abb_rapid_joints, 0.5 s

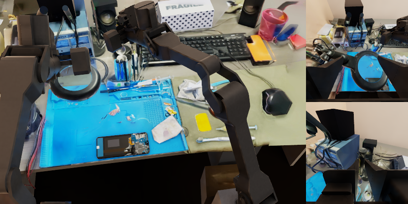R joints 26 128 105 2 -6 -1, 581 51 202, 79 50 -34, 53 -85 -1, 11. L joints -8 71 81 -52 -5 -6, 343 221 302, 75 -1 -66, 1 -100 2, 86. Camera -223 53 859, 59 -8 -80, -14 -99 0
T_ROB_R: MoveAbsJ [25.8,127.6,105.5,2.0,-6.2,-1.4], vmax, fine, tool0;
T_ROB_R: g_MoveTo 10.5;
T_ROB_L: MoveAbsJ [-7.6,70.9,81.2,-51.6,-5.1,-6.0], vmax, fine, tool0;
T_ROB_L: g_MoveTo 86.0;

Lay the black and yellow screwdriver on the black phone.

T_ROB_R: MoveAbsJ [26.9,123.3,98.6,4.6,-5.0,-0.7], vmax, fine, tool0;
T_ROB_R: g_MoveTo 0.0;
